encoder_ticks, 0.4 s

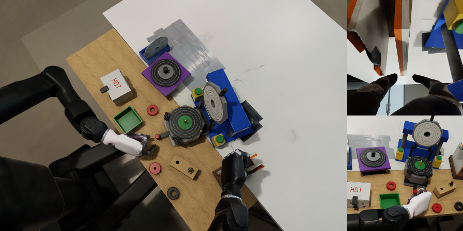R joints -80 -52 95 28 -68 -10 -26, 615 -241 152, 66 -3 -75, 5 100 0, 20, tips -19 86 181, -20 126 190, -27 87 128, -44 92 126, -64 97 121. L joints -41 29 -73 -21 113 -3 -28, 395 -10 42, 87 0 -50, 1 -100 1, 31, tips -2 101 164, -4 156 169, 13 111 115, 30 104 112, 46 110 111. Camera 399 -187 917, 13 24 -96, 85 -52 -1
1142,1453,3130,2367,1276,1935,1751,20,-19,86,181,-20,126,190,-27,87,128,-44,92,126,-64,97,121,1585,2382,1212,1810,3337,2012,1728,31,-2,101,164,-4,156,169,13,111,115,30,104,112,46,110,111

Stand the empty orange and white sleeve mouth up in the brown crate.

1139,1456,3186,2362,1301,1970,1741,27,-19,86,180,-20,126,190,-27,87,128,-44,92,126,-64,97,121,1585,2382,1212,1810,3337,2012,1728,36,-2,101,164,-4,155,169,13,111,115,30,104,112,46,110,111
